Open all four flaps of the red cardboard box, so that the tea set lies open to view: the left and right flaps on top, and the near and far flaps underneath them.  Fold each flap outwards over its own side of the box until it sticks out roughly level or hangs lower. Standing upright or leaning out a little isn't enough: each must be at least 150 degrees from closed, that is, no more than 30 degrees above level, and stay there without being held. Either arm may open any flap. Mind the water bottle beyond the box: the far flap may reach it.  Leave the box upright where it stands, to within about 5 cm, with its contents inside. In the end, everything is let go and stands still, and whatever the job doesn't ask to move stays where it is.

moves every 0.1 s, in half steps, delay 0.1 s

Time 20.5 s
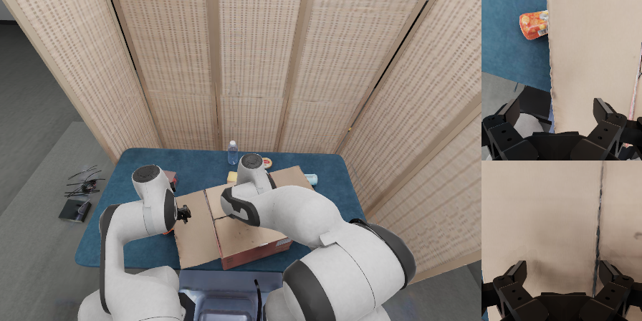C552 R505726372496599512531512406085e543604271 L436707335499600500595500530085e458637217

hold
hold
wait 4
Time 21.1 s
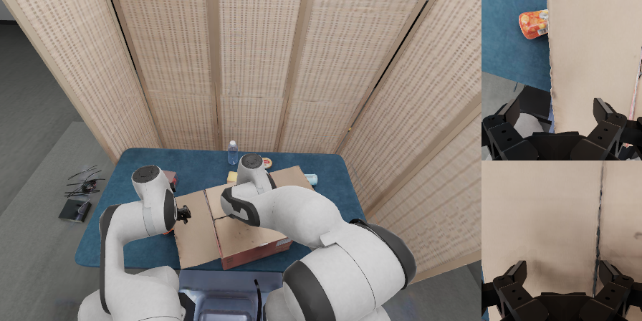C552 R505726372496599512531512406085e543604271 L436708335500600500595500530085e458637217

R503502493
R505502489
R505510489
R505520489
R504526491
R502532494
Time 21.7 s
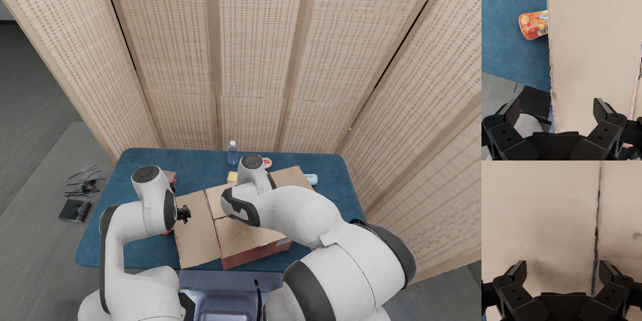C552 R506727372497599511531512406085e543604271 L436708335500600500595500530085e458637217

R500534500
R497536503
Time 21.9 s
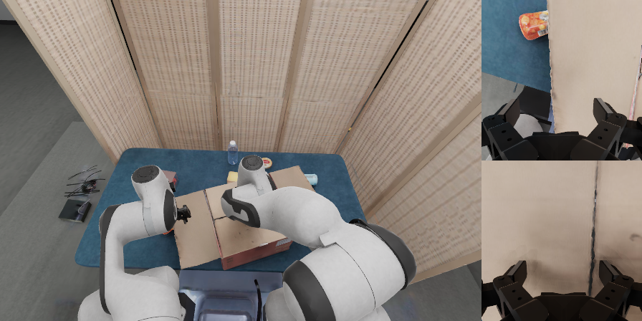C552 R506728371497599511531511406085e543604271 L436708335500600500595500530085e458637217

R494534508
R491534516
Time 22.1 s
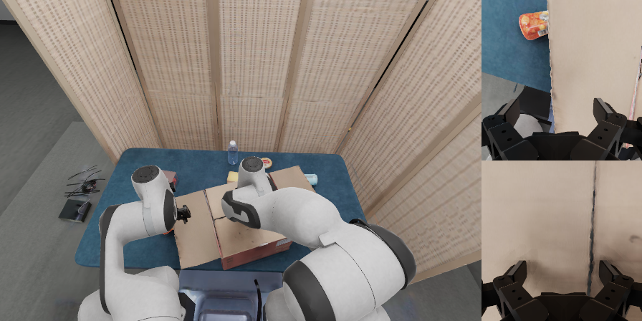C552 R506729370497599511531512406085e543604271 L436708335500600500595500530085e458637217

R488530523
R486526529
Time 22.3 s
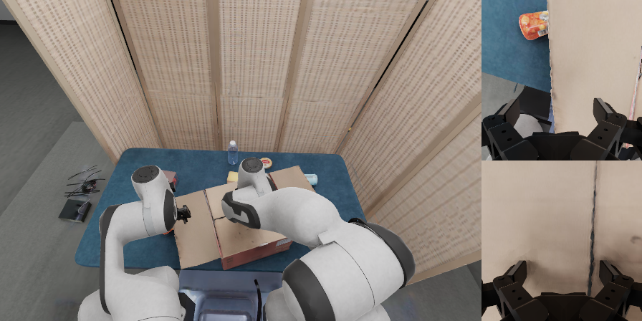C552 R507730371497599512531512406085e543604272 L436708335500600500595500530085e458637217

R483522534
R481520540
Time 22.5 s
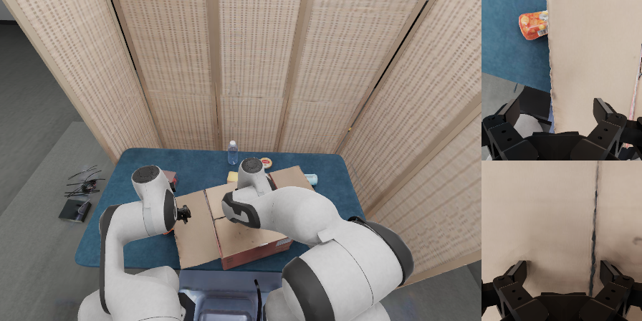C552 R507730371498599512531512406085e543604272 L436708335500600500595500530085e458637217

R482520538
R481520533
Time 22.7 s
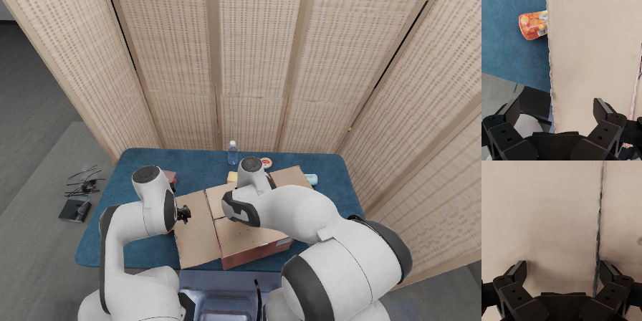C552 R506730373498599512531513406085e543604273 L437708335500600500595500530085e458637217

R484520528
R484520522
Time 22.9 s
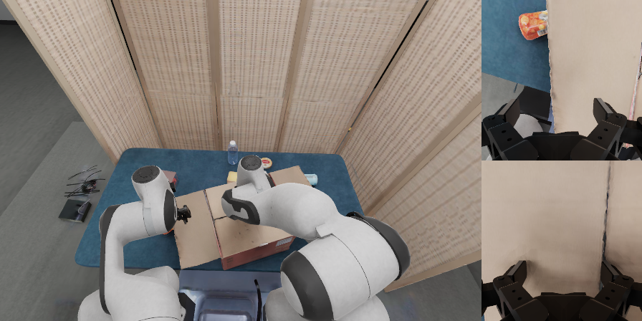C552 R506730374497599512531513406085e543604275 L437708335500600500595500530085e458637217

R486520518
R486518518
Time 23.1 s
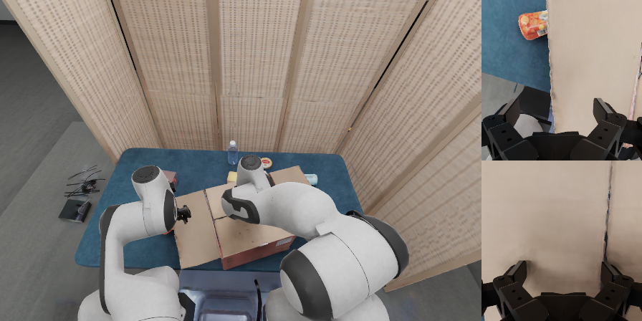C552 R506730374498599512531512406085e542604275 L437708335500600500595500530085e458637217

R486518518
R486518518
R486518518
R488518519
R488518519
R488516519
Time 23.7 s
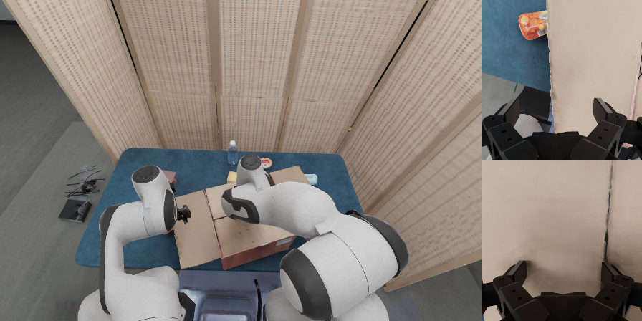C552 R506730374498599512531512406085e542604276 L437708335500600500595500530085e458637217

R488514519
R488510519
